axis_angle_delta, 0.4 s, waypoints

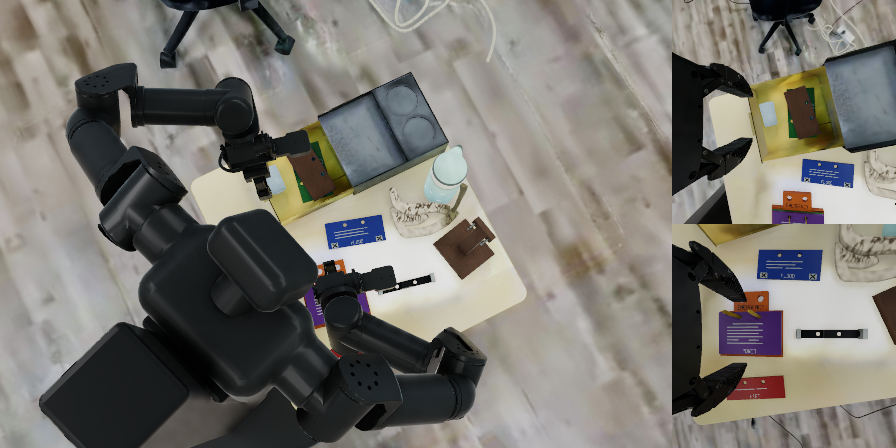R 165 -66 42, 0 0 -100, -54 -84 0, 105. L 246 251 107, 4 -3 -100, -54 -84 0, 77. Camera 9 -213 1981, 14 14 -98, 69 -72 0

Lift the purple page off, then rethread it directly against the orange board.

right position: -0.1 0.0 -3.0; rotation: -0.49 0.73 -0.47 0.1; gripper: 10.5
left position: 0.0 0.0 0.0; gripper: 7.8
